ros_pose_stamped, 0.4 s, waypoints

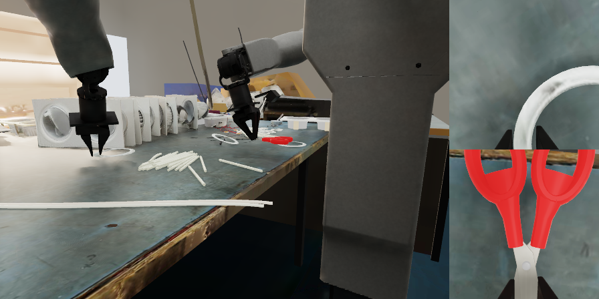R 333 -88 63, -34 -5 -94, -15 99 0, 15. L 599 233 44, 29 -17 -94, -49 -87 1, 16. Camera -71 665 196, 54 -82 -20, -83 -55 0
right_pose: {position: {x: 0.3328, y: -0.0882, z: 0.0633}, orientation: {x: 0.075, y: -0.982, z: 0.011, w: 0.172}}
right_gripper: {position: 0.0150}
left_pose: {position: {x: 0.5992, y: 0.2329, z: 0.0442}, orientation: {x: 0.954, y: -0.249, z: 0.162, w: 0.046}}
left_gripper: {position: 0.0158}

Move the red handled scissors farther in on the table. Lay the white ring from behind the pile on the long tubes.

right_pose: {position: {x: 0.3337, y: -0.0893, z: 0.0680}, orientation: {x: 0.071, y: -0.983, z: 0.010, w: 0.172}}
right_gripper: {position: 0.0042}
left_pose: {position: {x: 0.6023, y: 0.2361, z: 0.0483}, orientation: {x: 0.955, y: -0.244, z: 0.167, w: 0.037}}
left_gripper: {position: 0.0095}
